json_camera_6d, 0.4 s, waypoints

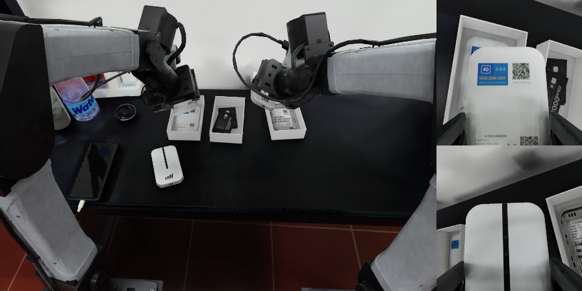R 110 -132 663, -31 -8 95, 88 35 32, 62. L -83 -109 677, 24 18 95, 94 -27 -19, 62. Camera 563, -3 -63 -78
{"right": {"position": [0.110, -0.132, 0.663], "rotation": [0.357, -0.933, 0.042, 0.880, 0.351, 0.321], "gripper": 0.062}, "left": {"position": [-0.083, -0.109, 0.677], "rotation": [-0.227, -0.945, 0.235, 0.944, -0.273, -0.187], "gripper": 0.062}}

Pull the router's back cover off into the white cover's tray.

{"right": {"position": [0.172, -0.105, 0.686], "rotation": [-0.028, -0.995, 0.092, 0.999, -0.025, 0.029], "gripper": 0.022}, "left": {"position": [-0.095, -0.092, 0.700], "rotation": [0.032, -0.958, 0.286, 0.999, 0.018, -0.051], "gripper": 0.021}}
